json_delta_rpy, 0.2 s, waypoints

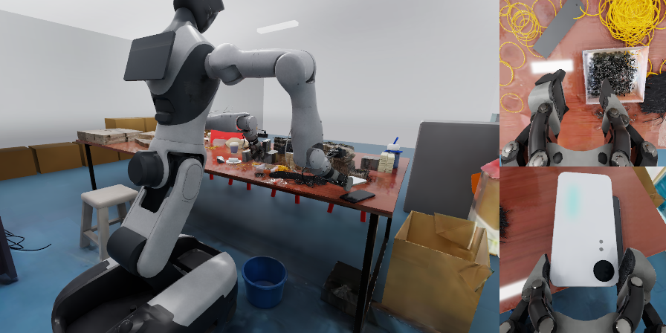R 264 -645 63, 76 -34 -55, -36 -93 8, 88. L 430 -116 83, 50 -4 -87, -8 -100 0, 41. Camera -735 -868 381, 79 56 -25, 58 -81 1

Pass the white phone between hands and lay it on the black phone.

{"right": {"position": {"x": 4.0, "y": -35.5, "z": -14.0}, "rotation": {"roll": -0.4, "pitch": -0.2, "yaw": -0.7}, "grip": 0.39}, "left": {"position": {"x": 0.2, "y": 0.1, "z": 0.1}, "grip": 0.33}}
